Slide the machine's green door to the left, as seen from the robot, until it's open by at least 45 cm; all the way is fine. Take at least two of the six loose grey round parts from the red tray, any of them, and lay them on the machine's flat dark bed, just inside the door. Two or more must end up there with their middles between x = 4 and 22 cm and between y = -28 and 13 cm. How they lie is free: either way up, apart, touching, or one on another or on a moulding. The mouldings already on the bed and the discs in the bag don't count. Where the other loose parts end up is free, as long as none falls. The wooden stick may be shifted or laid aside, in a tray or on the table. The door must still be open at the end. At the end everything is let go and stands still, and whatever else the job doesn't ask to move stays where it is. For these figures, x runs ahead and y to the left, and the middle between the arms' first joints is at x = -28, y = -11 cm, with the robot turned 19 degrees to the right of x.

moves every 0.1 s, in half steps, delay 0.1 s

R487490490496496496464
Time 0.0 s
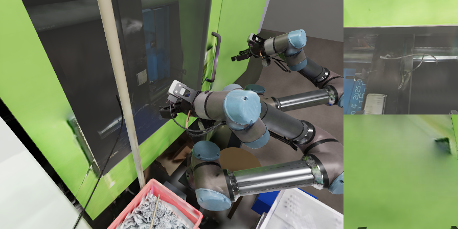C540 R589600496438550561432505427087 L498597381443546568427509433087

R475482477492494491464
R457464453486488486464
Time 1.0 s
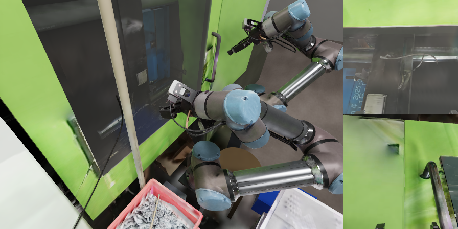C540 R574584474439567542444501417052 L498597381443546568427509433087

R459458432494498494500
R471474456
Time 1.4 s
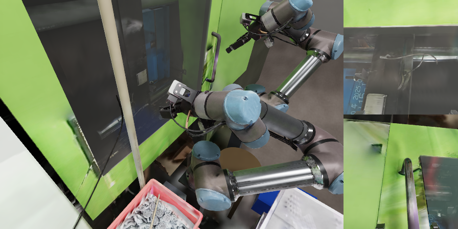C540 R569578465441570539445500416052 L498597381443546568427509433087

R496494493
R497496497
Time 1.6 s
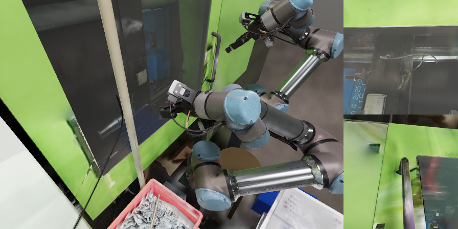C540 R568578464441571539445500416052 L498597381443546568427509433087

hold
hold
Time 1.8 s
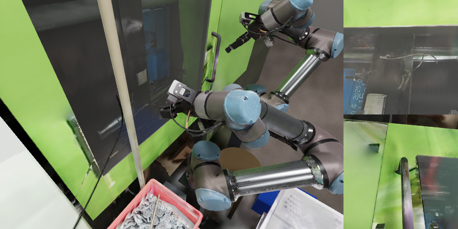C540 R568577463441571539445500416052 L498597381443546568427509433087

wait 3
R483502508
R467504515
R444508526
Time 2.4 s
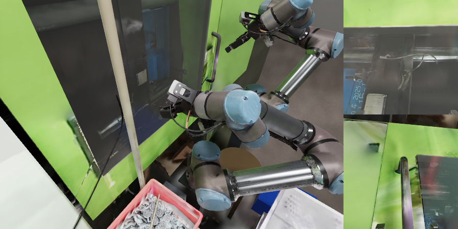C540 R568577464441571539445500416052 L498597381443546568427509433087

R426510533
R425510534
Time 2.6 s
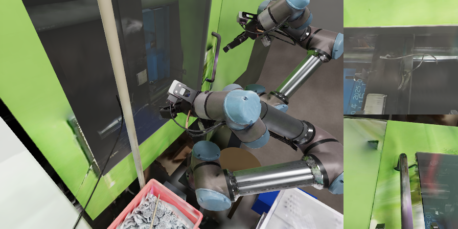C540 R565577465441571539445500416052 L498597381443546568427509433087

R427510534
R443508527
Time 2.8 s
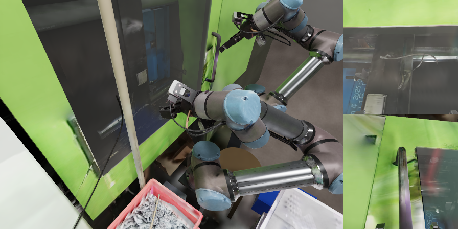C540 R560578467441571539445500416052 L498597381443546568427509433087

R456506521
R472506514
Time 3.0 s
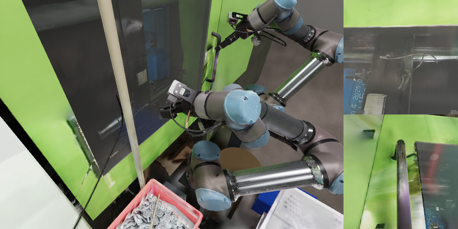C540 R556578469441571539445500416052 L498597381443546568427509433087

R483504508
R490504504
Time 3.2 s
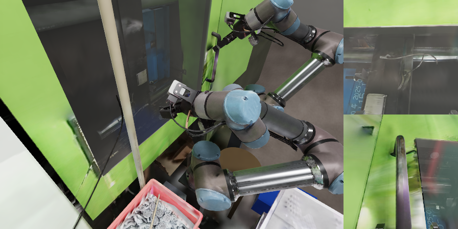C540 R554578470441570539445500416052 L498597381443546568427509433087

R496502501
hold
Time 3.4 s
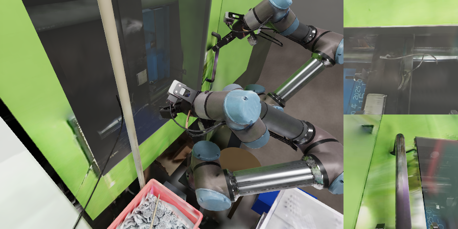C540 R554578470441570539445500416052 L498597381443546568427509433087

hold
hold
R500502500500500500469 L493510490500494497460
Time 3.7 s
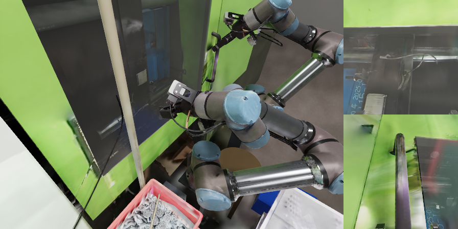C540 R554578470441571539445500416052 L498597381443546568427509433087

R499502499500500500469 L486522480497488494460
R499502499500500500469 L474544459496478487460
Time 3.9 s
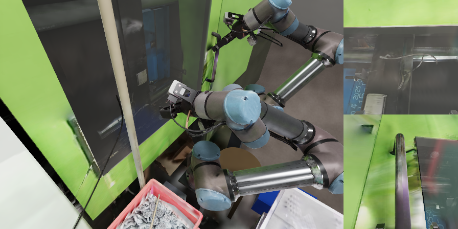C540 R554579470441571539445500416052 L497597380443546568427509432087

L464564440493468482490
R496500493500498500483 L457588416490458473462
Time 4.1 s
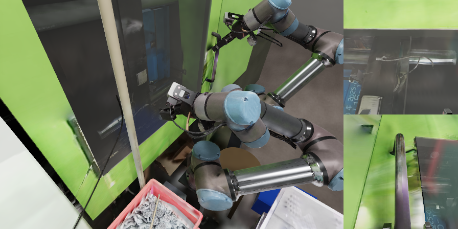C540 R553579470441571539445500416030 L496599379441548565430510429070

R495500489 L453606398488452467477
R485500479500494500500 L452620382485448462491
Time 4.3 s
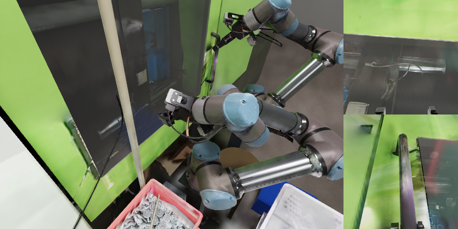C540 R553579470441571539446500416021 L494603374438552560436512424048

R475498469500492500500 L455630373482446459492
R458498446500488500500 L459634366481446454500
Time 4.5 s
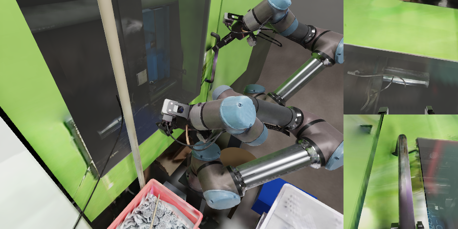C540 R553579469440571538446500416021 L491610367437558551446514417041

R444498428500484500500 L464636362479448453500
R425498403500480500500 L467634360479448453500
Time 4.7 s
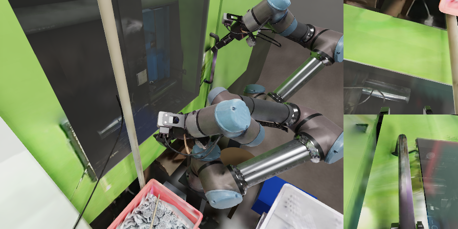C540 R550579465439571536449500414021 L487620358437567539460515410039

R410498384500476500500 L468634358481448452500
R392498360500472500500 L470632357481448452500
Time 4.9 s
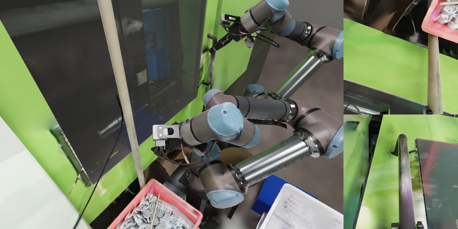C540 R546579461438571535452501413021 L486626351440573532468515406039

R376498341500468500500 L470632357479448450500
R368498327500464500500 L468632358479448450500
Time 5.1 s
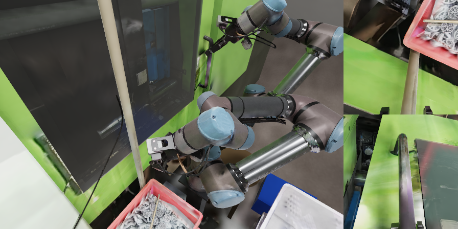C540 R540579454437571531456501410021 L484634343445580523480514403039

R363498318499462501500 L467632360479448450500
R360498316499462501500 L468622375482452456500
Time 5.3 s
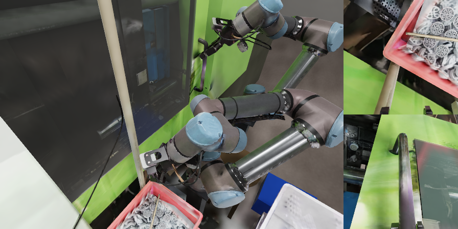C540 R532579444435571527463501407021 L482642334451586514492511401039

R358498314499462501500 L470612386484458460500
R358498314500462500500 L477592411486466469500
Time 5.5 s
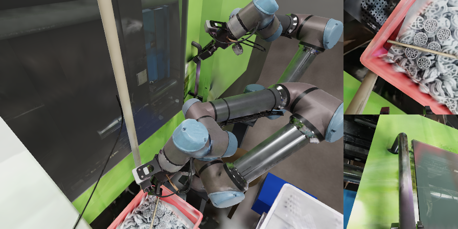C540 R524579433433571521470501404021 L480649326459591506503508400039

R357498313500462500500 L481574429488472476500
R357500313500462500500 L489550452492480483500
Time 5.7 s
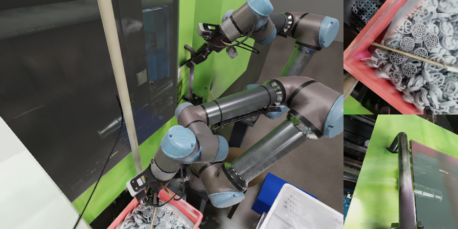C540 R513579419431571515480501402021 L478656319467594499513503401039

R357500313500460500500 L493532470495488489500
R360500313500460500500 L496518484497494494500
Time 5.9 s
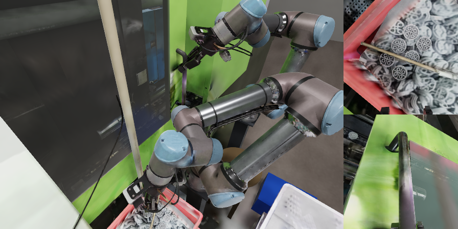C540 R507579411430571511486501401021 L477659317469595496516502401039

R360500313500460500500 L499508493
R360500313499460501500 L500504497
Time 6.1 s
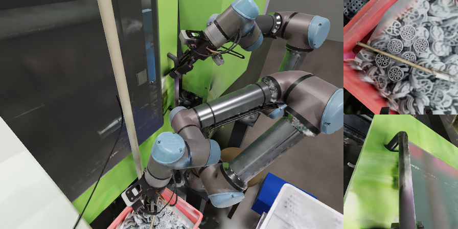C540 R498579400430571505494501400021 L477660316471596495518501402039

R360500313499462501500
R369500328499464501500
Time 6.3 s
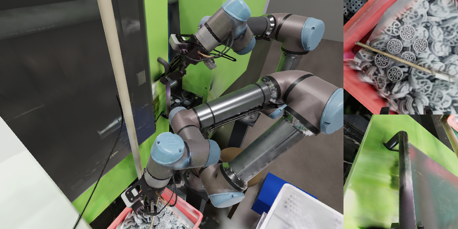C540 R490579388430571499502501400021 L477660316471596495518500402039

R382500344500468500500
R406500374500474500500
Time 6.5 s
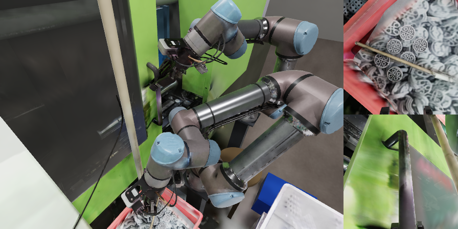C540 R481579378430571493510500400021 L477660316471596495518500402039

R425500400500480500500
R451500433500486500500
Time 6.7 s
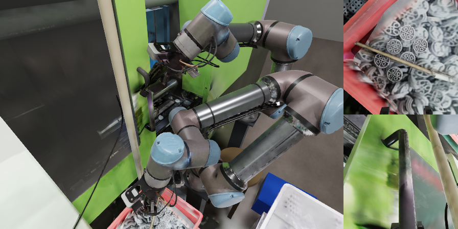C540 R475579370430571489516500401021 L477660316471596495518500402039

R471498459500492500500
R485498479
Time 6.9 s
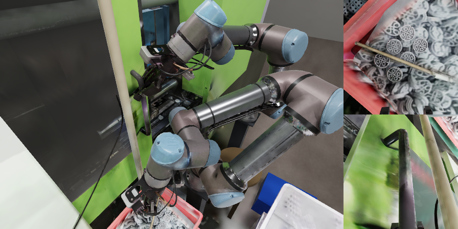C540 R472579365431571487519500402021 L477660316471596495518500402039

R493498490
R497498494
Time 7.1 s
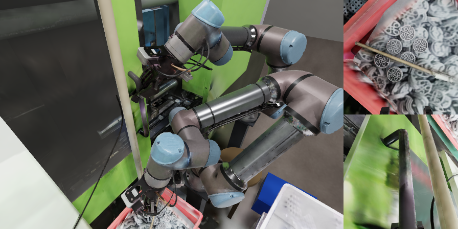C540 R471579364431571486520500402021 L477660316471596495518500402039

R499498496
hold
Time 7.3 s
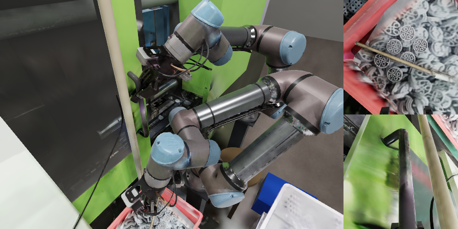C540 R470579363431571486520500402021 L477660316471596495518500402039

hold
hold
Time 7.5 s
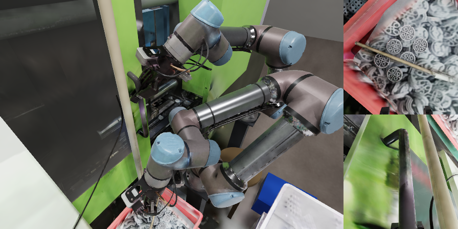C540 R470579363431571486520500402021 L477660316471596495518500402039

hold
hold
R506496500500500500517 L507512502501498496500
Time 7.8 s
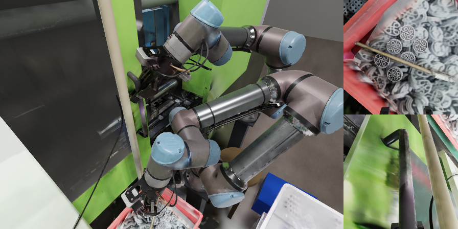C540 R470579363431571486520500402021 L477660316471596495518500402039

R507492502500500500517 L516524502502498493500
R525476506500500500517 L531548503503496486500
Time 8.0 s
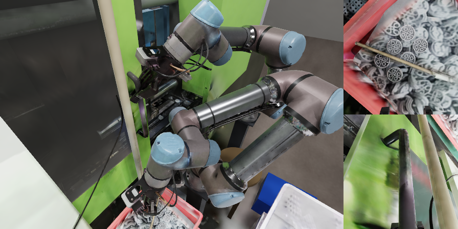C540 R470579363431571486520500402021 L477660316471596495518500402039

R542460509500500500517 L545568503505496479500
R570442535499504501500 L561588505505494473500
